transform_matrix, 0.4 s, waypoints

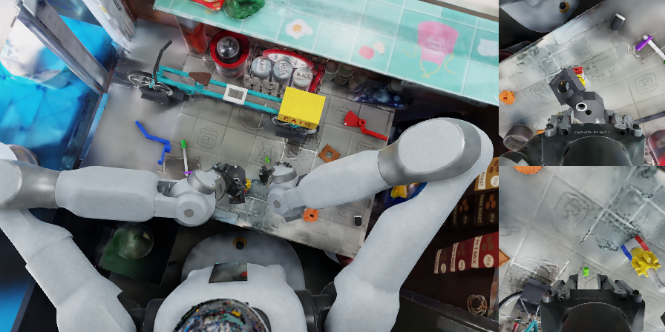R 357 -118 54, 39 8 -92, -21 98 -1, 32. L 323 -21 148, 29 -31 -90, 72 69 -1, 51. Camera 160 -41 1182, 17 -1 -98, -6 -100 0
right matrix: -0.894 -0.213 0.394 0.357 -0.197 0.977 0.080 -0.118 -0.402 -0.006 -0.915 0.054; gripper: 0.032
left matrix: -0.628 0.723 0.287 0.323 0.651 0.690 -0.315 -0.021 -0.426 -0.010 -0.905 0.148; gripper: 0.051

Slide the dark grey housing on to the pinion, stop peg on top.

right matrix: -0.894 -0.211 0.395 0.357 -0.195 0.977 0.081 -0.118 -0.403 -0.005 -0.915 0.054; gripper: 0.033
left matrix: -0.628 0.724 0.287 0.317 0.653 0.690 -0.311 -0.034 -0.423 -0.008 -0.906 0.145; gripper: 0.037
